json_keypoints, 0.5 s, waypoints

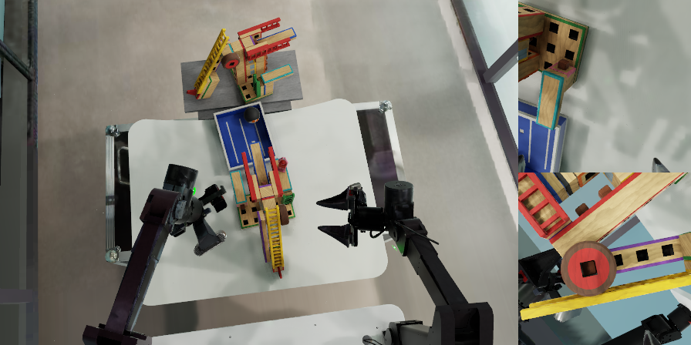R 313 -150 216, 23 94 -27, -68 -5 -73, 73. L 362 130 213, 8 -23 -97, -34 91 -25, 70. Camera 150 25 1200, 29 -4 -96, -13 -99 0
{"right": {"points": [286.0, -262.1, 248.3, 344.8, -147.6, 250.1, 281.9, -152.1, 181.7]}, "left": {"points": [352.1, 157.5, 329.4, 346.7, 170.8, 202.0, 377.7, 88.9, 224.1]}}

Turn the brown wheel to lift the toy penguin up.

{"done": true}
